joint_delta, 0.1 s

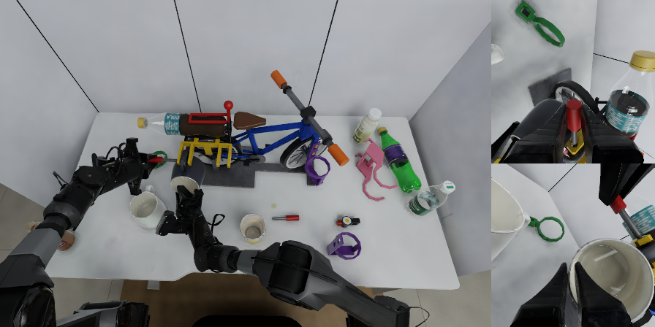R joints 72 140 -86 55 -53 -87, 321 198 114, 86 48 -15, 40 -46 79, 8. L joints 5 80 -47 -53 25 -34, 373 267 199, 68 -28 -68, 70 -3 72, 16. Camera 1 -6 850, 49 2 -87, 3 -100 -1

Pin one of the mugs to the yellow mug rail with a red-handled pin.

R500500500500500500492 L495498503501496493485
